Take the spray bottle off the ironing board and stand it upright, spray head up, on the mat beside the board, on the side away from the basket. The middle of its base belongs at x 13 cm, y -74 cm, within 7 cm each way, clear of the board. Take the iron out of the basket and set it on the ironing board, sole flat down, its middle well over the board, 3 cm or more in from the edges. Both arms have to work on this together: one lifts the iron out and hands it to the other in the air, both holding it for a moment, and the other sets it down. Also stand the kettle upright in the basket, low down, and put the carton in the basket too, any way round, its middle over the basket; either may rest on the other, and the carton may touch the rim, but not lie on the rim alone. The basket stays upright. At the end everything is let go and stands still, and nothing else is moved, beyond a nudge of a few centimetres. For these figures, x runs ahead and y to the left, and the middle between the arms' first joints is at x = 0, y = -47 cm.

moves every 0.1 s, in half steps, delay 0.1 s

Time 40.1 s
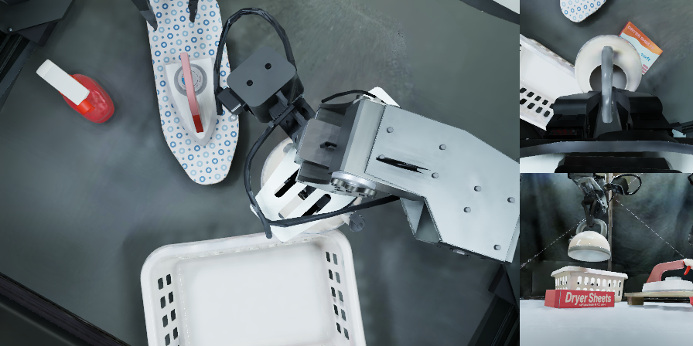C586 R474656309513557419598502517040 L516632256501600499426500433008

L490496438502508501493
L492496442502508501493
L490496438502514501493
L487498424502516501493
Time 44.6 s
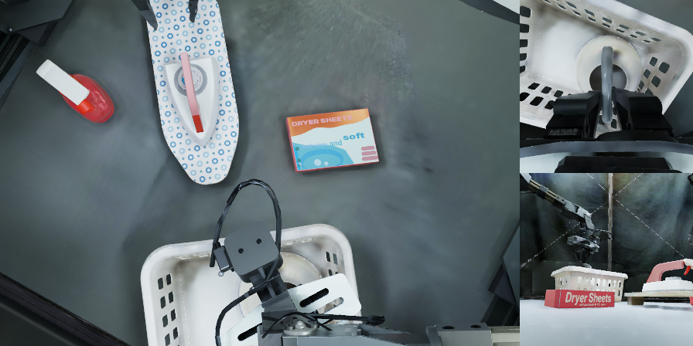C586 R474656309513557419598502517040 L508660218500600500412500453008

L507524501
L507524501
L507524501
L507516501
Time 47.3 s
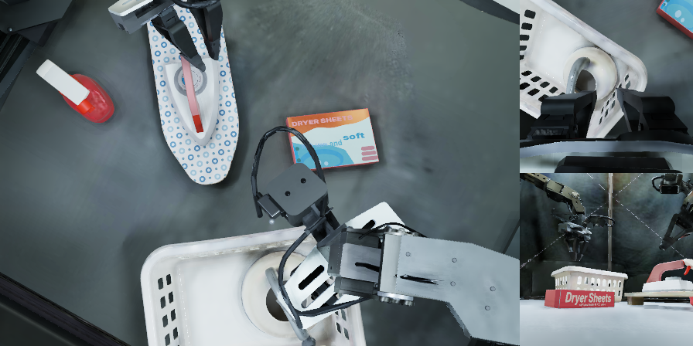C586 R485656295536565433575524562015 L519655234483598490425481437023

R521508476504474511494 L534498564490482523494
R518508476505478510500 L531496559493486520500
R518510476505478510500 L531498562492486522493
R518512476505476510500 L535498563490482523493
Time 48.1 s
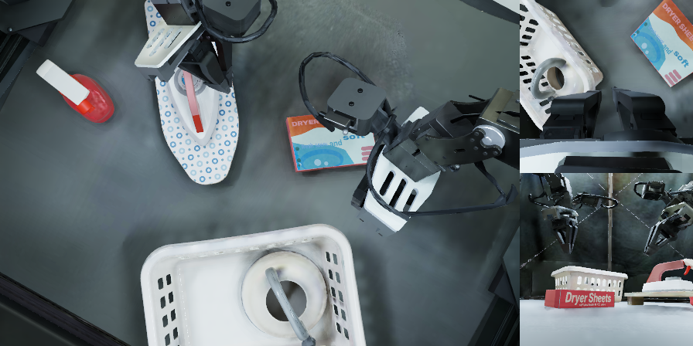C586 R491659288545572448544533583000 L531655254464589474450458424011

R520516475506480505500 L527510551489486519489
R525522474505474510500 L530518550487476524489
R524524470506474508500 L537528561485478524500
R522522474508478507500 L540534567483482522500
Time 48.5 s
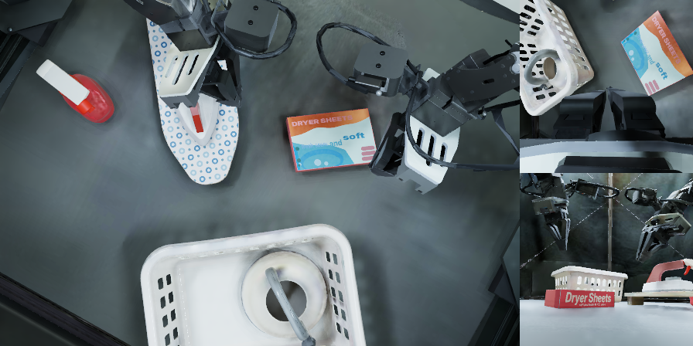C586 R494663284546577457524536590000 L537657264456583464468449420000

R518518479507484504500 L534534559486484519500
R517522478506482505500 L529536558487482521500
R517526478505480507500 L526538558489480525500
R513522479506484505500 L522534551489482522500
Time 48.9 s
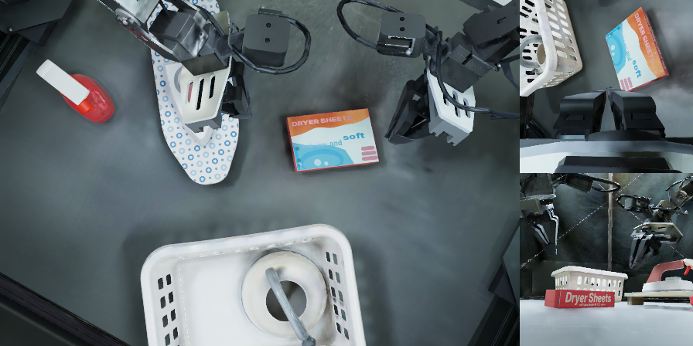C586 R497668282547582467505535593000 L544664274452574453484440421000

R511520481506486505500 L519530546490486521500
R510518482505488504500 L515528540493486517500
R510516482503490503500 L515524534494488516500
R509510484502492501500 L512520532494490513500
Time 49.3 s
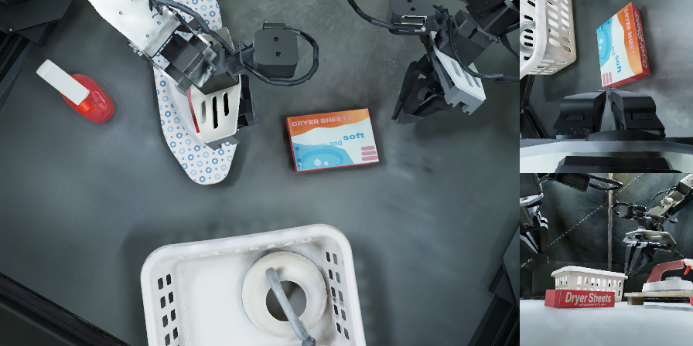C586 R499672280546585474490533594000 L548671280450566445499435424000

R506508487502494501500 L509514526495492512500
R505502488 L504508517496494507500
R502502489501500498500 L502506515496496507500
R502502489501500498500 L504506514498496509500
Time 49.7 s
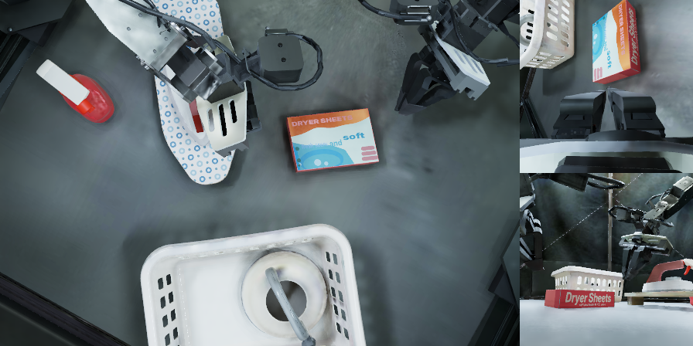C586 R500674279545587478484532593000 L549674284450563440505433426000

R503502487501500498500 L505506518498496509500
R503502487501498498500 L505506518498496509500
R502502489501498498500 L505504518498494509500
R502500489 L505504515499496507500
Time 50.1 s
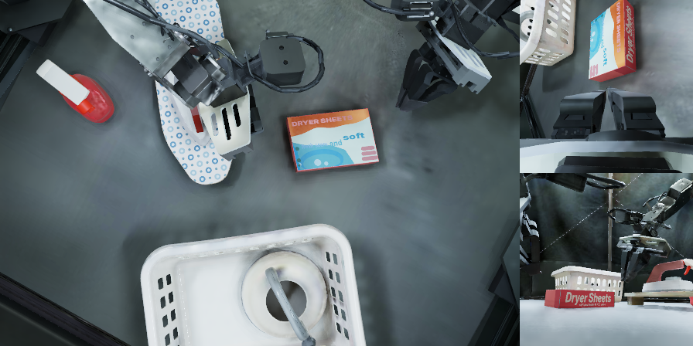C586 R500676278544587480480532593000 L551676286449560438510433427000

R501498490 L504500511499498504500
R501496490 L499498507
R501494490 L500496506
R499496492 L498496506
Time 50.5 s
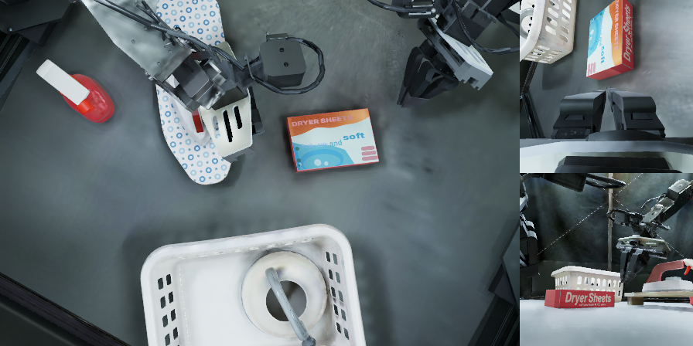C586 R500676278544587480479531592000 L551677286449559437511433427000

R501494490 L498496506
R499496492 L499494507
R501496496 L499496504
L499496504
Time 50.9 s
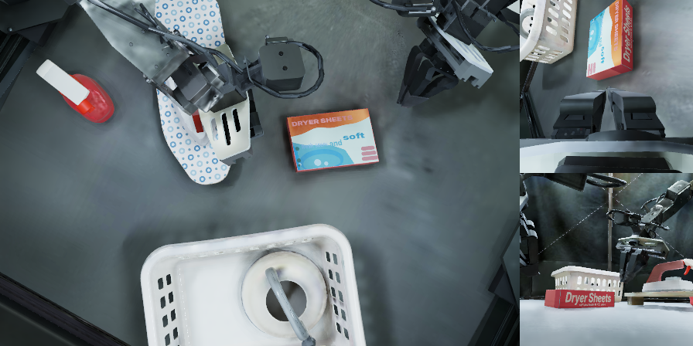C586 R500676277545587480481531593000 L551676287449559437512433427000

hold
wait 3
R507514498 L494514492
R515528498 L488528487
R523546499 L480544477
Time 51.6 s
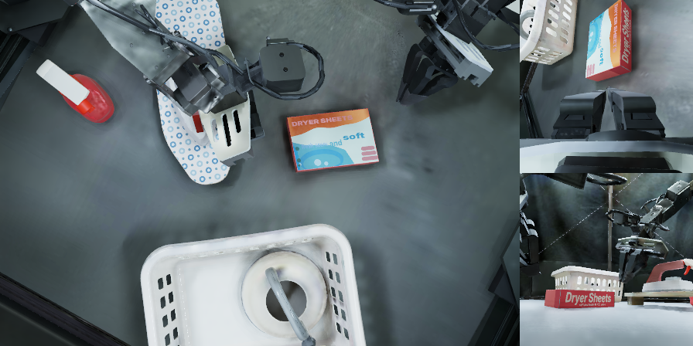C586 R501677276546587479482532593000 L551677288448559438512433427000

R527550500 L480548469
R527548505 L479544466
R523534507 L484532473
R525522511 L481522476
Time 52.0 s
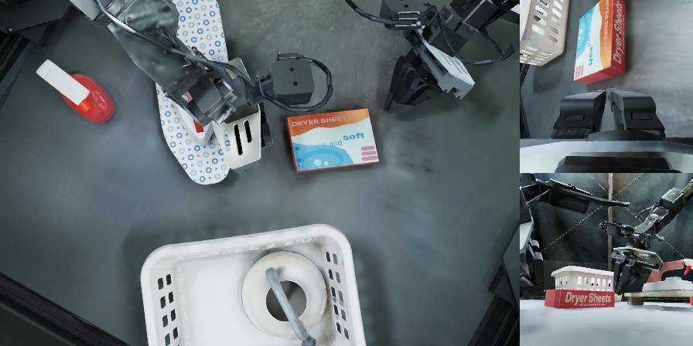C586 R504684275545587479483532593000 L548684285448559439512433426000

R525516511 L479514479
R524512513 L479510479
R521510513 L482506481
R521506513 L482504484
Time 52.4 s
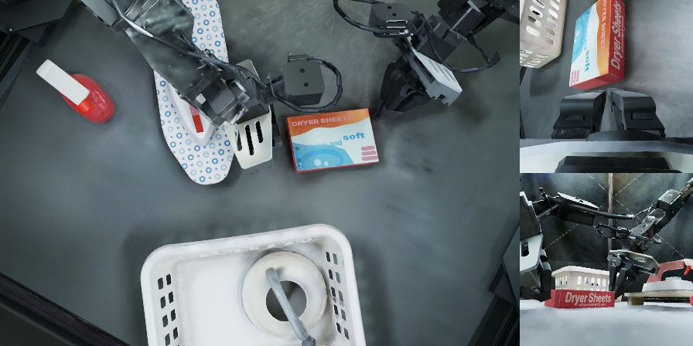C586 R508686275546587479482532593000 L545686284448559438512433426000

R519504511 L482504487
R519504514 L481502489
R518504513 L481502489
R512506513 L485500490
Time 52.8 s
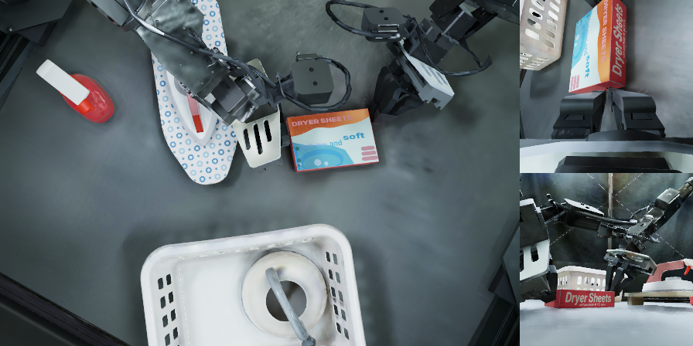C586 R510686275546586479482532593000 L542686282448558438512433427000

R508506512 L491500492
R507504514 L492500493
R508504512 L492500493
R505504510 L494502492
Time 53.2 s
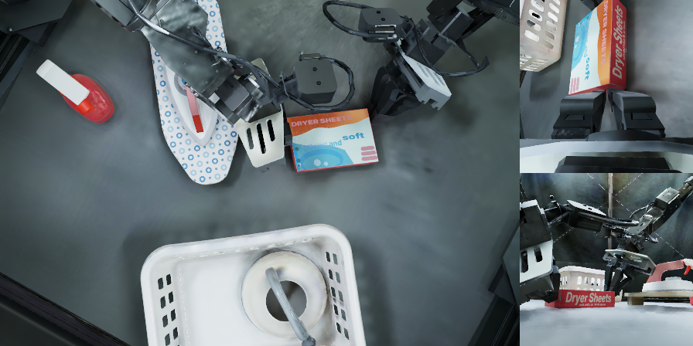C586 R511686276545587479482532593000 L542686282448559438512433427000

R505502510 L494502492
R506500508 L494502492
R505500507 L494500492
R503500505 L494500492
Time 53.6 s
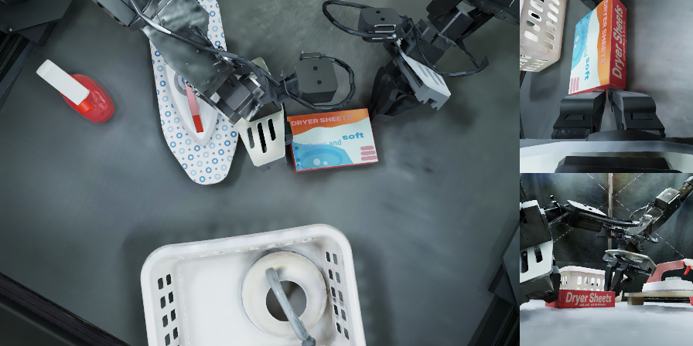C586 R511687276545587479482532593000 L542686282448559438511433427000

R503500505 L494500492
R503500505 L495500493
R503500505 L495500493
R503500505 L495500493
R503500505 L494500495
R503500505 L495500493
R503500505 L495500493
R503500505 L495498493
R503500505 L495498493
R503500505 L495500493
R503500505 L494500495
R511482512502506501500 L502484491502506501500
R518466516503516503500 L506466490503514503500
R530458521506522500500 L519456487507526501500
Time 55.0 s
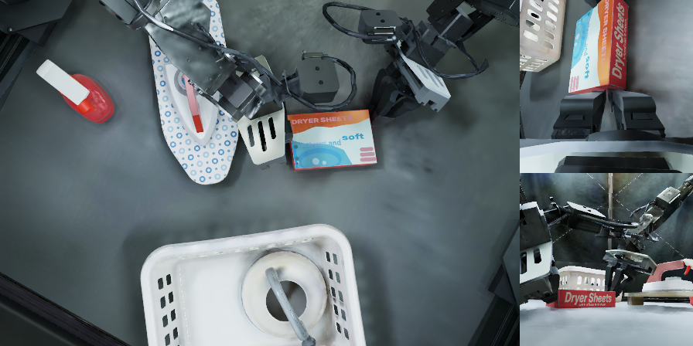C586 R511687277543588479485529594000 L542686281448559439510433427000

R539448519504526495500 L527452497511534502500
R550452522505530491500 L534458501514542502500
R557458523506532490500 L540468500517544499500
R561462521508534491500 L543474500518546497500
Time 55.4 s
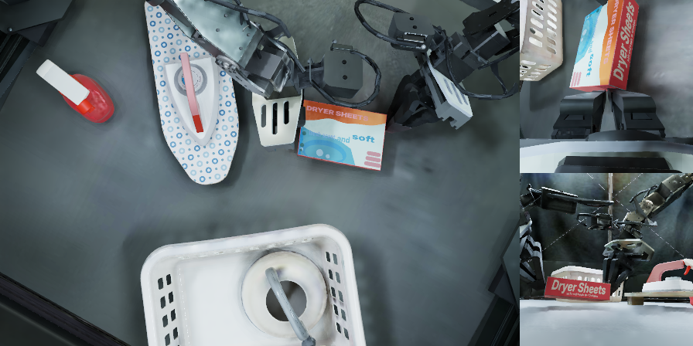C586 R516683283538590478505522597000 L547681279439564452495437422000

R561470519509536492500 L541476502518546497500
R561474519511538491500 L543478503518548497500
R562472514511538491500 L541480502517548499500
R562472512511538491500 L541482502517548499500
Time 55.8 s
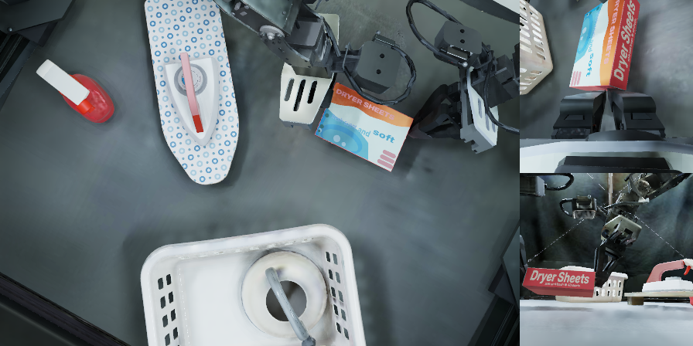C586 R525680290535591477529513595000 L554678277433570476474447419000

R561472506511538491500 L540484503518548497500
R557472499511538491500 L538484502518548497500
R553472494511540491500 L537486503520548496500
R544472483513538488500 L534490503521542492500
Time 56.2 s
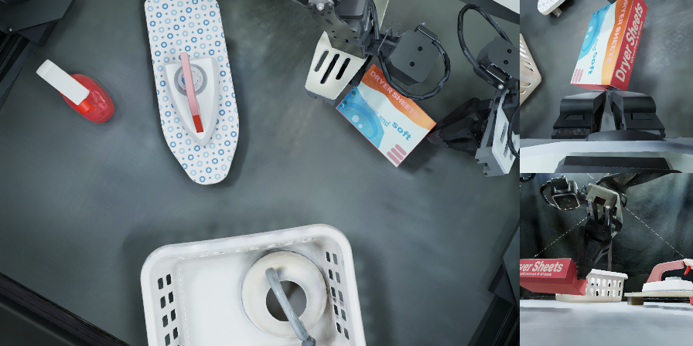C586 R537678298533592478550502586000 L560675276431573501452457423000

R534474477516534485500 L530492502522536487500
R522476466520526480500 L526494501524524481500
R515478465524518476500 L526494504528516474500
R506482457520514477500 L523500504524508476500
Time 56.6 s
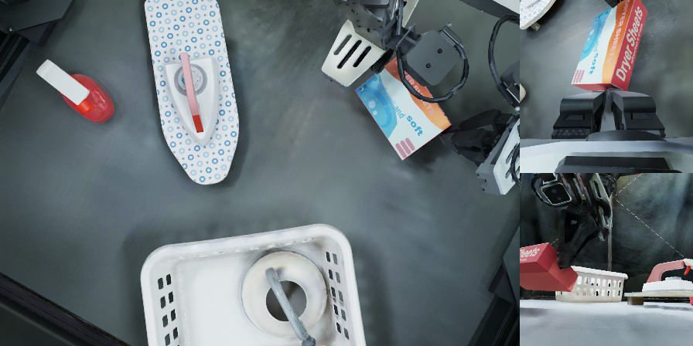C586 R544675302538591485562487577000 L563673276439576524436471429000

R498484453513512482500 L519502506520504480500
R491486455509512487500 L517504507517504483500
R489484455509510487500 L516504509516506485500
R488482453509510487500 L515504508514504483500
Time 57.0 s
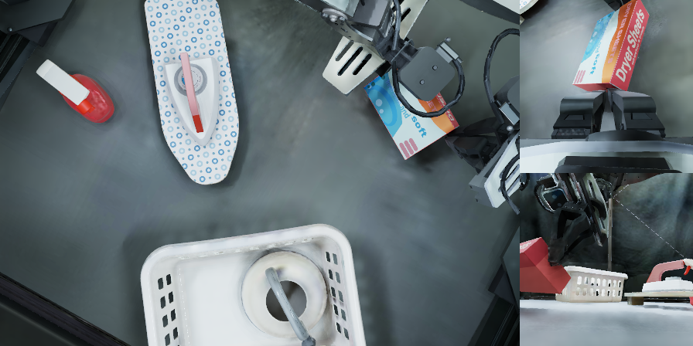C586 R547675303547588494563472572000 L565672275448578534431485429000

R487480454509510487500 L515504508514502483500
R486480456506510487500 L516504509514502483500
R487478457506510487500 L515504510516502485500
R489476458506510487500 L513504509516500485500
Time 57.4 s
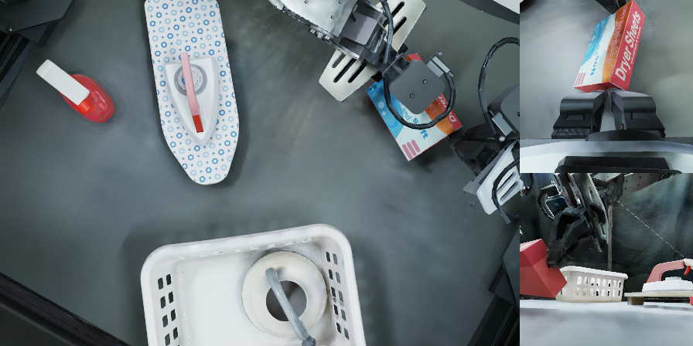C586 R548675302552586499563463569000 L565671275454579540428493431000

R489474458506510487500 L512502508517498483500
R487474457508510485500 L512502508516500482500
R487474457509510484500 L513504509517500480500
R487476457512512484500 L511502509521500479500
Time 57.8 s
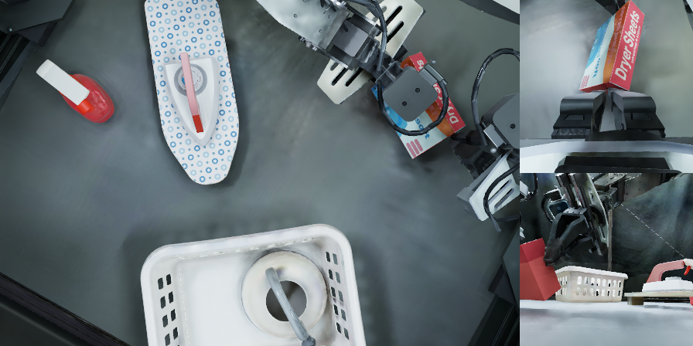C586 R549675303557582504561454565000 L566671274460579546427502432000

R489476458513512482500 L509500511523500477500
R489474458514512478500 L508500509524500476500
R487476460515512476500 L508498512522502474500
R486476458518512476500 L507498514524502473500
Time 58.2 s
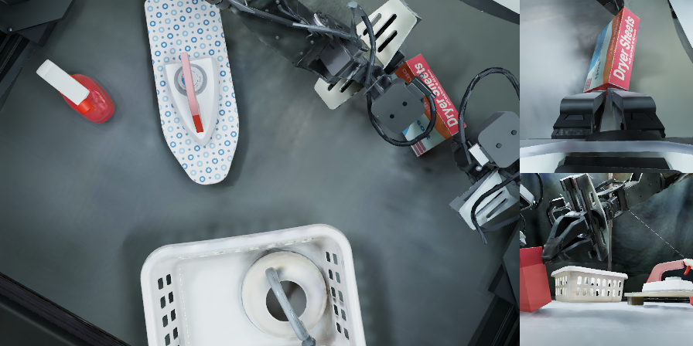C586 R550674303565575510557442558000 L567672274470578555427518434000

R487478460520510475500 L505496512527502473500
R487480460521510473500 L502496513528502471500
R483488461522510474500 L502496513528502471500
R483496464527510473500 L504496514529504470500
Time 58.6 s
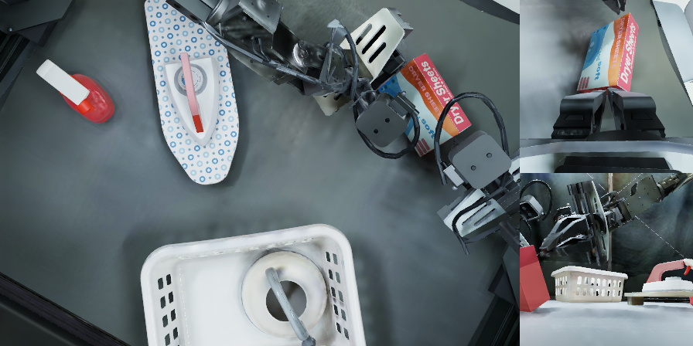C586 R551671302577562517548427549000 L568671273482574565431537438000

R483502464531510471500 L505496512532504467500
R482504463532508470500 L501496511533504465500
R481502464532508467500 L499496510533504465500
R481502464528508471500 L499498510529504470500
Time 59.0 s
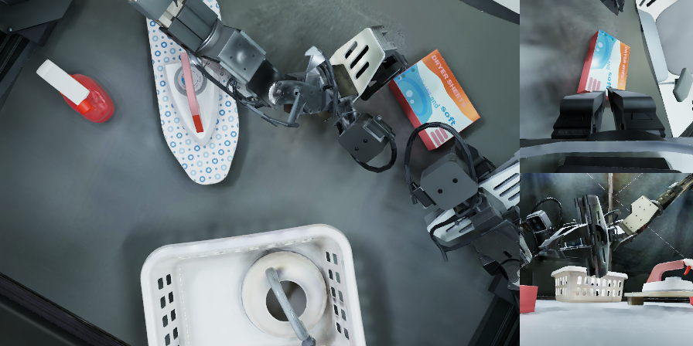C586 R551670302586544525534412534000 L568672273496564577441560447000

R482502466524508476500 L501498511527502476500
R482504469512506486500 L501500511518502486500
R481506470504506493500 L502502513508502494500
R481514470500506497500 L502512513
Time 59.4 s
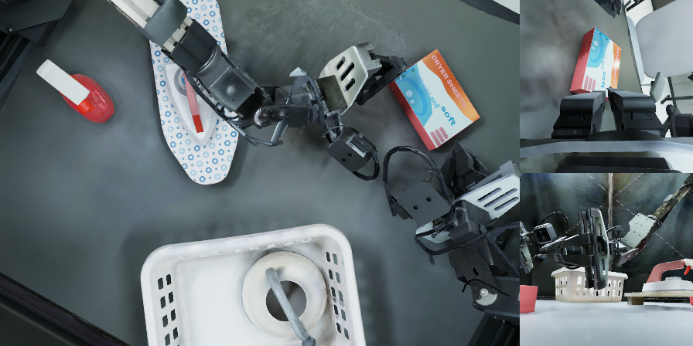C586 R552671301591530528524405522000 L569672273504555583449573455000

R481520470 L501516514
R480518472 L502516513
R480516472 L504514514
R480516472 L507516514
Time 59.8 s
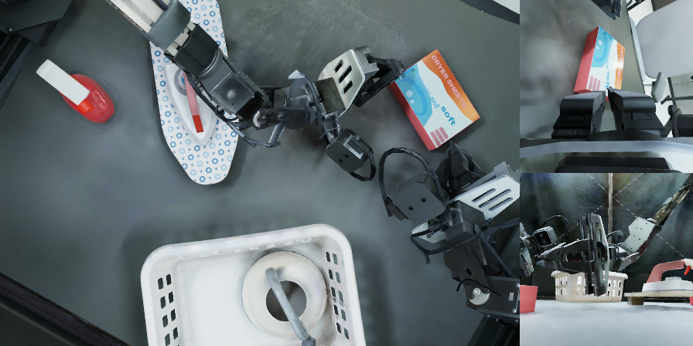C586 R552674301592529528524405521000 L568674273504555584449573455000

R481514470 L507514514
R481516470 L508514512
R481514470 L509514514
R481508470 L509510514
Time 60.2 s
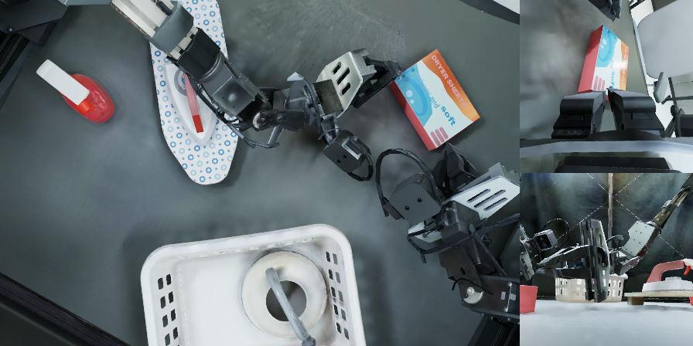C586 R551677301591529528524405521000 L567677273504555584449573455000

R482502469 L509506514
R482498469 L511502512
R482496469 L512502513
R482496469 L512502513
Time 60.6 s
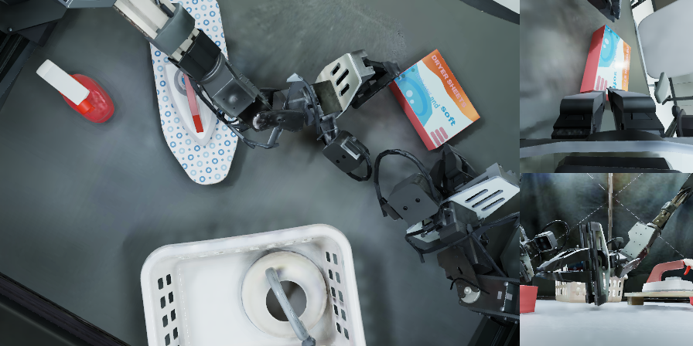C586 R551678301591530528524405521000 L567677273504555584449573455000

R482496469 L512502513
R486498474 L509500511
R489498485 L508500509
R495498496 L506500505
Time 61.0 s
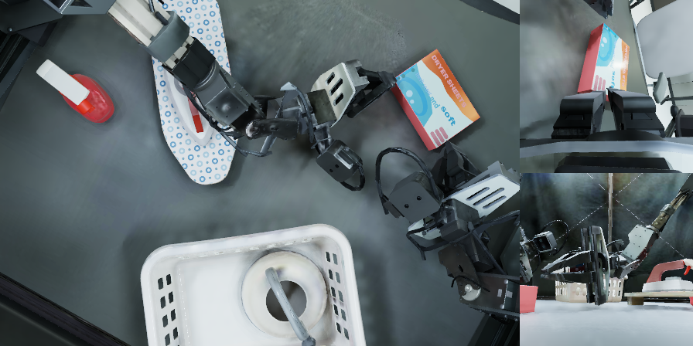C586 R549677297592529526524405521000 L568678274505554584449574455000

hold
R500496503
hold
R502496501
R502494501
R502496501
R502496501
R502494501
R502496501
R501496498
hold
